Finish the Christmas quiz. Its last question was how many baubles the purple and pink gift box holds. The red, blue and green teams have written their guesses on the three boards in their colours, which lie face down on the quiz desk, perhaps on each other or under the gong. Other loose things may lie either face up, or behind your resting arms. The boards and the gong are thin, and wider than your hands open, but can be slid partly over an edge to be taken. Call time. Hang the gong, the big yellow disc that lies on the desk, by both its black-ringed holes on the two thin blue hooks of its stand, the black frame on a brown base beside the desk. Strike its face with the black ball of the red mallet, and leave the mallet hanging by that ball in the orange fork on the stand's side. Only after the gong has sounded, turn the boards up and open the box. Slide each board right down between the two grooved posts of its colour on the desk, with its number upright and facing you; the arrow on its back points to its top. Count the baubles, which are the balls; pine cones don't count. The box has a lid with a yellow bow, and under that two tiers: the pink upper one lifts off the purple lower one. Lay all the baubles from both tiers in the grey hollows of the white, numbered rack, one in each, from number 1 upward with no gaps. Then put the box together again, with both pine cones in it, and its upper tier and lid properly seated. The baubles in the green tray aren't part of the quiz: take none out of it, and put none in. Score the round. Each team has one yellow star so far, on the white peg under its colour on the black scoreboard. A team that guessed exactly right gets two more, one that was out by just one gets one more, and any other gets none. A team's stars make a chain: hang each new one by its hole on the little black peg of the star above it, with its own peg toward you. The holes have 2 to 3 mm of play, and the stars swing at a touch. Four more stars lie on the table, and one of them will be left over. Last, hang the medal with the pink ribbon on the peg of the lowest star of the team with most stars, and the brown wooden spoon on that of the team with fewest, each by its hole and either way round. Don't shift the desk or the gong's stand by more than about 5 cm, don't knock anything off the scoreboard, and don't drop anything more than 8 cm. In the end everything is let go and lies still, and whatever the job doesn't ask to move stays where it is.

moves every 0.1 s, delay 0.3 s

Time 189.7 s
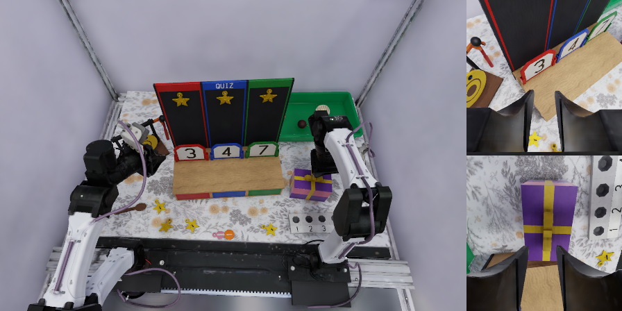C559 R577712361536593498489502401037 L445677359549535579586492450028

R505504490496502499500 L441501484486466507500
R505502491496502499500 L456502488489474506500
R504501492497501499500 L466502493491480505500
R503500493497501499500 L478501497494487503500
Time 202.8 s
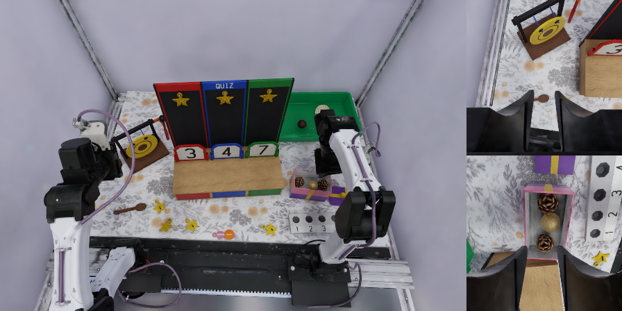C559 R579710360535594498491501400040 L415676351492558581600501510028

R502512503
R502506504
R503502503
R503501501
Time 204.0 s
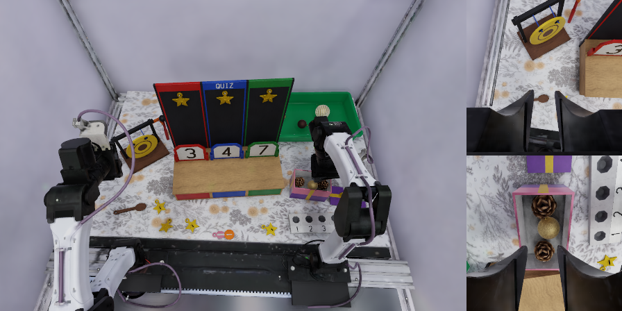C559 R579718359536593495486500401040 L415676351492558581600501510028

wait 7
R501501497500499504500
R503502495501499508500
R502507495501499509505
R500509499503499510505
R496508504505498508500
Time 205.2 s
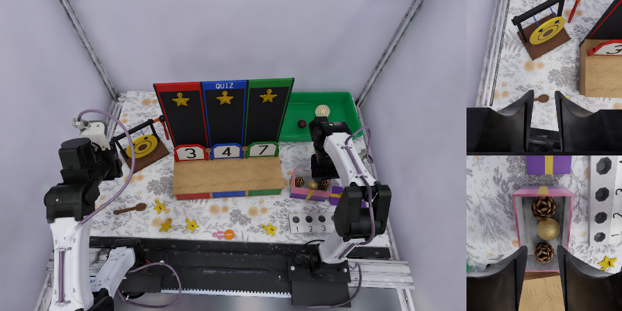C559 R579719357537593493486498401040 L415676351492558581600501510028

R494508507506498507500
R494503509507499506500
R495499510507499505500
R495495510507499505500
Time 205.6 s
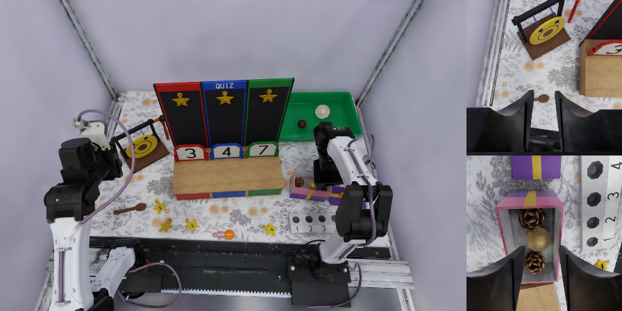C559 R581723355533594489486494401044 L415676351492558581600501510028

R496494508506499504500
R496494507506499504500
R496494506506500504500
R496494506505500504500
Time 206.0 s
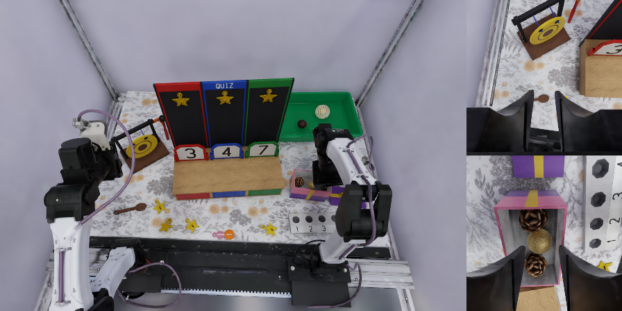C559 R581725355532594491487495401044 L415676351492558581600501510028

R498496504503500503500
R499499502
R499500502
hold
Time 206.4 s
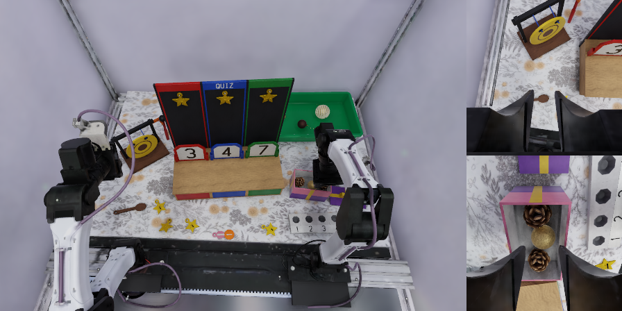C559 R580723356530595495487499401044 L415676351492558581600501510028

hold
hold
R500505501
R500510502
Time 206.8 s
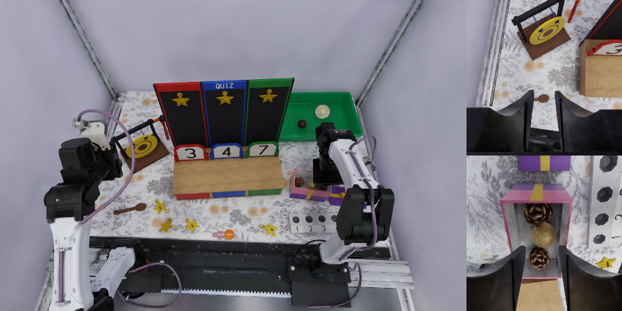C559 R579723357528596495487499401044 L415676351492558581600501510028

R500515502
R500519500
R500521499
R500521500
R500522500
R500523500
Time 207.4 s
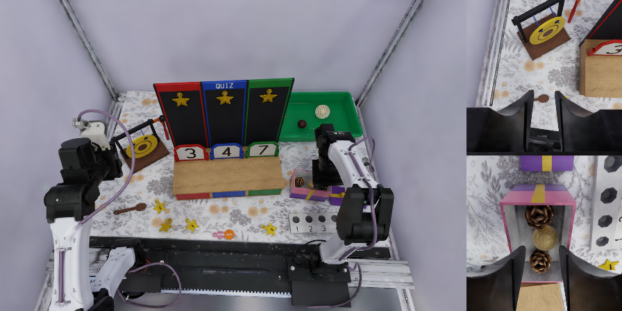C559 R579726357529596497487500401044 L415676351492558581600501510028

R500519499
R500513499
R500509499
R500507499
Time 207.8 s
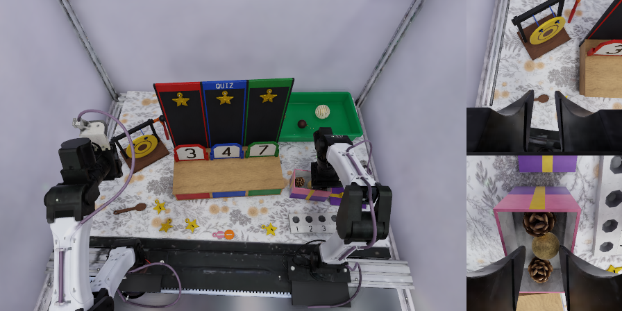C559 R580730357529596497487500401044 L415676351492558581600501510028

R500507498
R500507497
R500507497
R500505497
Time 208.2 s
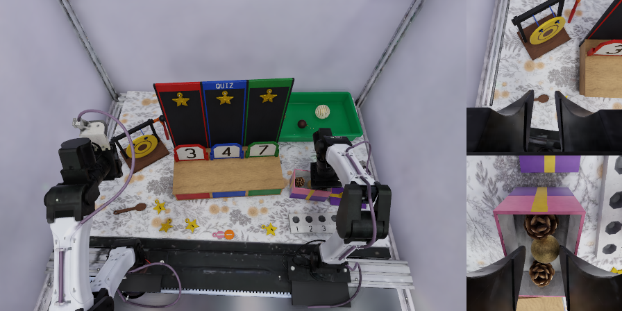C559 R580731358529596497487501401044 L415676351492558581600501510028

R500502498
hold
hold
hold
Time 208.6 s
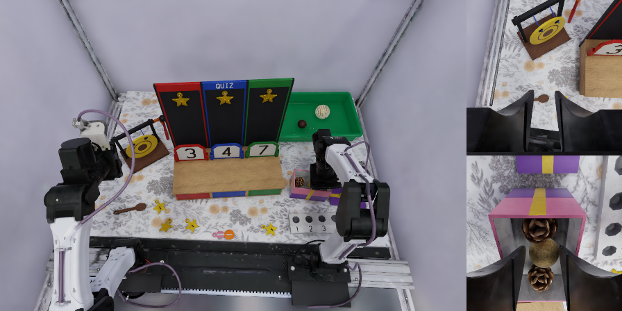C559 R580733357528596496487499401044 L415676351492558581600501510028

R500500500500500500484
R501500500500500500484
R501500500500500500488
R500500500500500500492
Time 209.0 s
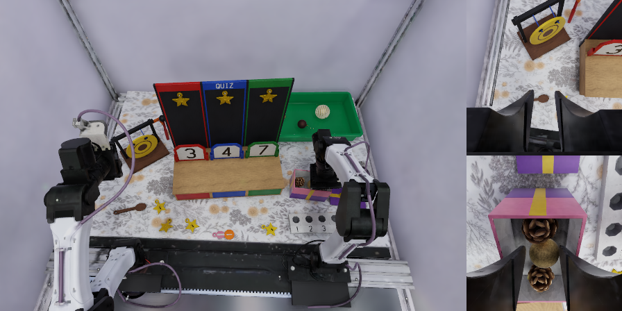C559 R580733357528596496487499401040 L415676351492558581600501510028

R500500500500500500492
R500500500500500500492
R500490500
R500481500
R500468500
R500457501
R500451500
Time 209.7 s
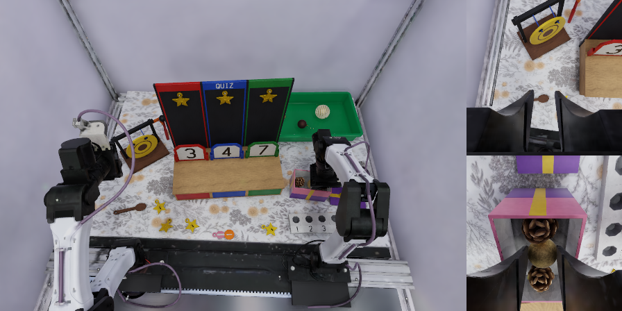C559 R580733357528596495487499401036 L415676351492558581600501510028

R500450496
R498456488
R495461482500498500490
R487471466500496500490
